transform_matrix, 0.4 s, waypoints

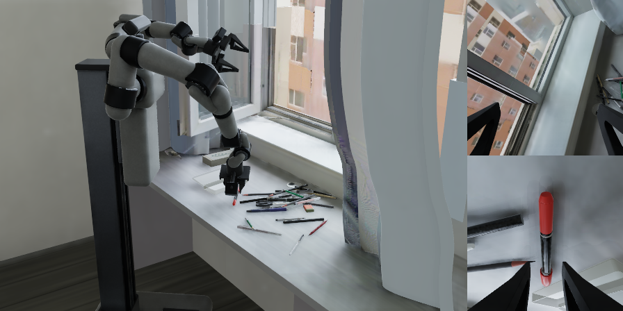R 312 28 36, 1 35 -94, -100 4 1, 29. L 316 175 474, 93 -14 -34, -34 -70 -63, 89. Camera 469 -1758 822, -9 94 -34, 100 9 0
right matrix: -0.038 -0.999 0.005 0.312 -0.936 0.038 0.349 0.028 -0.349 0.008 -0.937 0.036; gripper: 0.029
left matrix: 0.153 -0.340 0.928 0.316 -0.699 -0.701 -0.141 0.175 0.698 -0.627 -0.345 0.474; gripper: 0.089

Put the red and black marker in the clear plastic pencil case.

right matrix: -0.036 -0.999 0.007 0.311 -0.937 0.037 0.346 0.032 -0.346 0.006 -0.938 0.013; gripper: 0.028
left matrix: 0.153 -0.340 0.928 0.316 -0.700 -0.700 -0.141 0.175 0.698 -0.628 -0.345 0.474
